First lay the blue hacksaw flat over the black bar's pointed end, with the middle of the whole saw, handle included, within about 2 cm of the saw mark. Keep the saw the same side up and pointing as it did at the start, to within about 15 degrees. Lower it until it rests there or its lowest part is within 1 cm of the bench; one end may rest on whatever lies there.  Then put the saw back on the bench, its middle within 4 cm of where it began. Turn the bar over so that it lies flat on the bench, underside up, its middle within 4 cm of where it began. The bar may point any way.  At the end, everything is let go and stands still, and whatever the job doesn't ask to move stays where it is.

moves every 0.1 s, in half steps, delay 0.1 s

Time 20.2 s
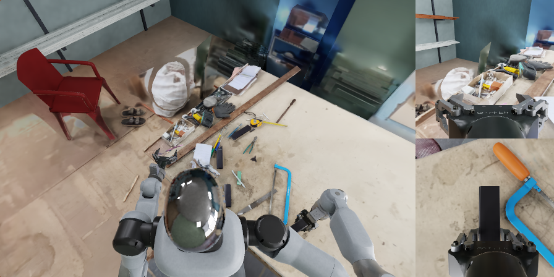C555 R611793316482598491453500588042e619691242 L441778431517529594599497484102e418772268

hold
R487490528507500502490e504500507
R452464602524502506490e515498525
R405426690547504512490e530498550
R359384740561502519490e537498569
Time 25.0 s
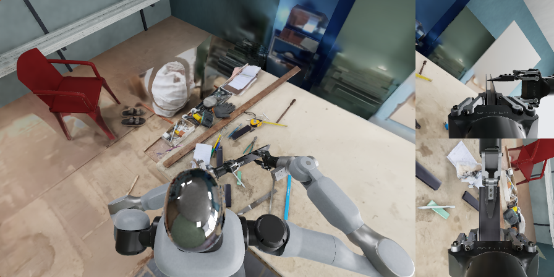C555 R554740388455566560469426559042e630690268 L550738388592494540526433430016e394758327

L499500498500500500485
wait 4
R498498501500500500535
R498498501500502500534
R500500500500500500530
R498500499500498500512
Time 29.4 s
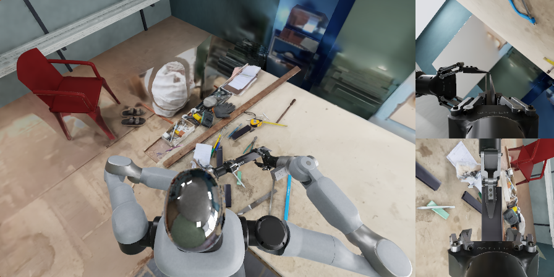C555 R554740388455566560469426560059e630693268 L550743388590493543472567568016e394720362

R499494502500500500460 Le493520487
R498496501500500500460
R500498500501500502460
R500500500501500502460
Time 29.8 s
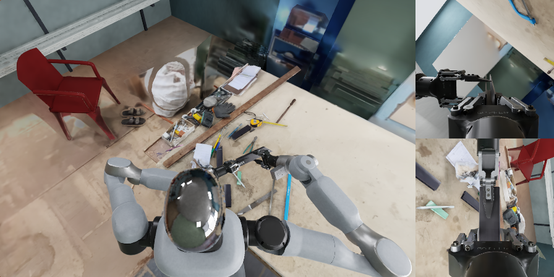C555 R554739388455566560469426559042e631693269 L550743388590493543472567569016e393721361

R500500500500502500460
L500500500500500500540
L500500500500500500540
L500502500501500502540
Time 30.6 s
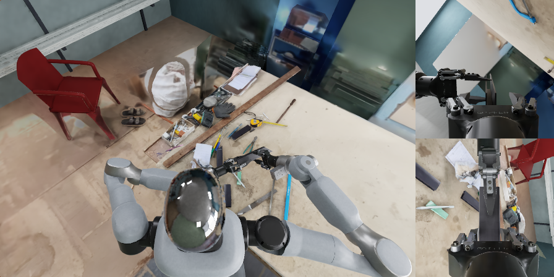C555 R554739388456566560470426560042e631693269 L550743388590493543472567569083e393722361

hold
hold
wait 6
R518520489495500497490e497500490
R562572461481500491490e492500469
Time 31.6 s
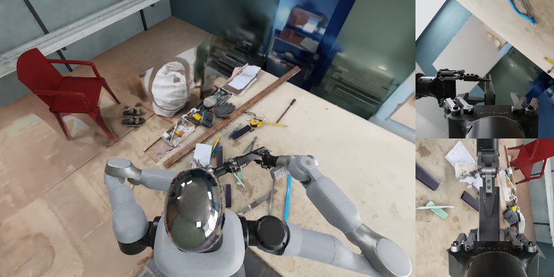C555 R554740388456567560469426560042e630693266 L550743388590493543472567569083e393722360

R622640412460502482490e484498446
R669682356443502474490e475494428
R689692299435502472490e468488417
R614612369459504486490e478490450
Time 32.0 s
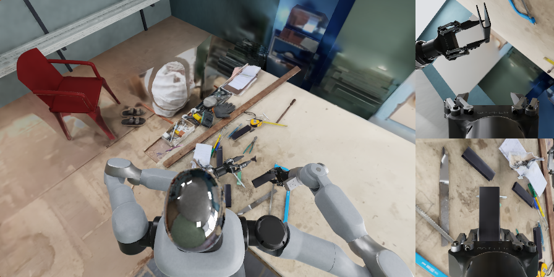C555 R585772360470591530457459580042e626692256 L550743388590493543472567569083e393722360

R606596346457502486490e477490452
R629606282445494481490e470486442
R627596268444500484490e465482439
R572550349465500493490e479488466
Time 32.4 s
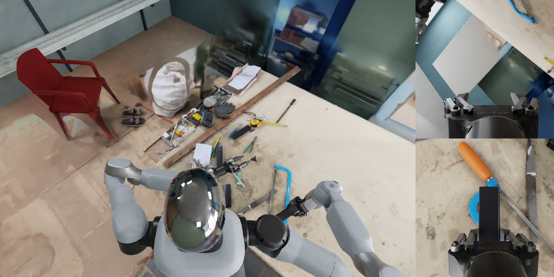C555 R608791323481598497452493588042e621690245 L550743388590493543472567569083e393722360

R527518439485500498490e493496487
R507504486
hold
hold
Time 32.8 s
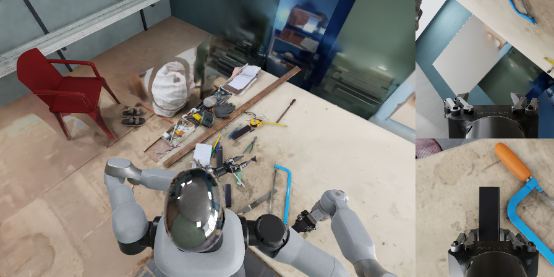C555 R612793315482598491453499588042e619689242 L550743388590493543472567569083e393722360

hold
R500516500e504502507
R500546500e511506518
R499552498e511506520
R499528496e507504511
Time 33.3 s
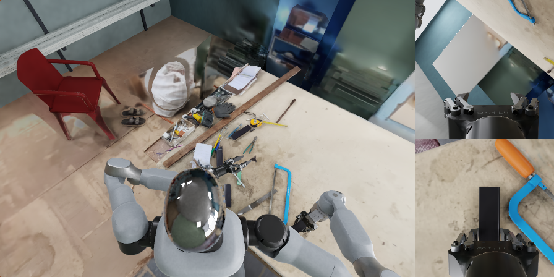C555 R612799315482598491452500588042e620689244 L550743388590493543472567569083e393722360

R500508500
hold
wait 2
R501500502500500500514
R501500502500500500513
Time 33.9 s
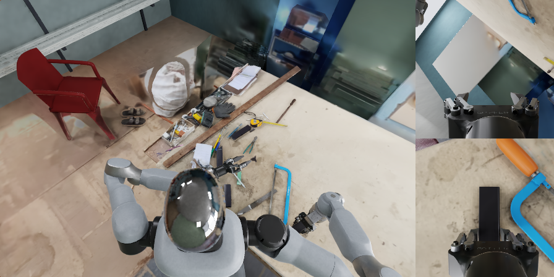C555 R612800315482598491452500588043e621689245 L550743388590493543472567569083e393722360

R500500500500500500511
hold
hold
hold
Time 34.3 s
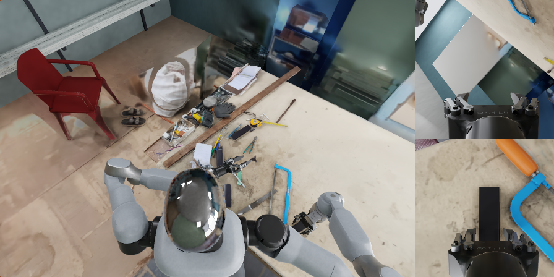C555 R612800315482598491452500588054e620690244 L550743388590493543472567569083e393722360

hold
R500470500500500500508
R500440500500500500508
R502434501502500499512e479506468
R502440501502500499508e483506474
R501464504
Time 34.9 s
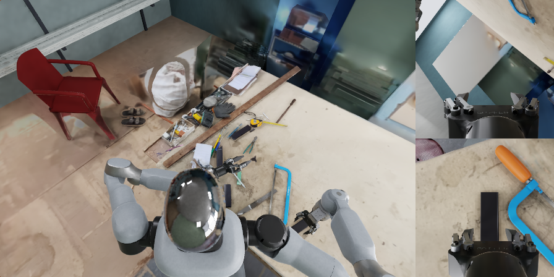C555 R611789315481598490453500588067e618690241 L550743388590493543472567569084e393722360

R501488504
hold
hold
hold
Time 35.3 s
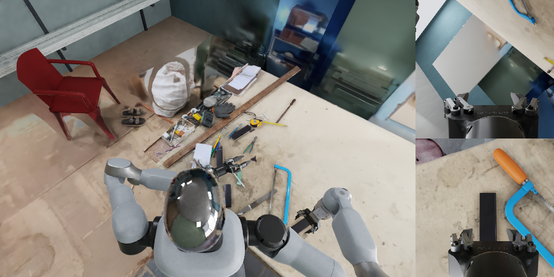C555 R612787315482598491453499588067e618690240 L550743388590493543472567569084e393722360

hold
hold
hold
hold
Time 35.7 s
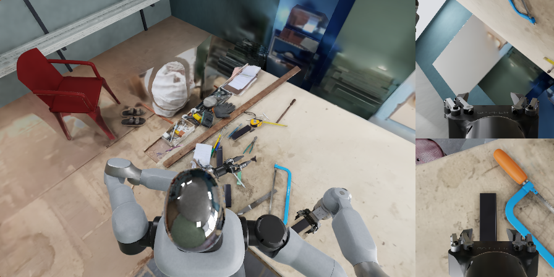C555 R612787315482598491453499588067e618690240 L550743388590493543472567569084e393722360

hold
hold
hold
hold
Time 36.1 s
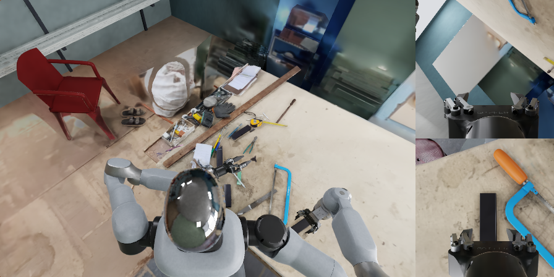C555 R612787315482598491453499588067e618690240 L550743388590493543472567569084e393722360

hold
hold
hold
hold
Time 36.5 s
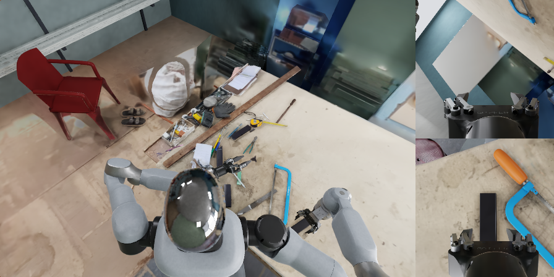C555 R612787315482598491453499588067e618690240 L550743388590493543472567569084e393722360

done
